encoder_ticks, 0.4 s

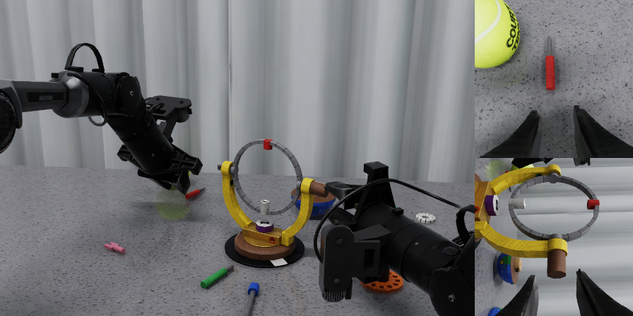R joints 21 90 -25 -15 -63 -79, 364 -121 109, 86 51 1, -1 0 100, 27. L joints -16 124 -108 -6 39 8, 556 132 49, 59 -22 -78, -35 -94 0, 24. Camera -311 -83 391, 94 12 -32, 13 -99 0
2290,3071,1761,1878,1328,1147,27,1866,3459,819,1983,2494,2136,24

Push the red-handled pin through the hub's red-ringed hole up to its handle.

2290,3071,1761,1878,1328,1147,28,1868,3491,786,1993,2475,2127,25
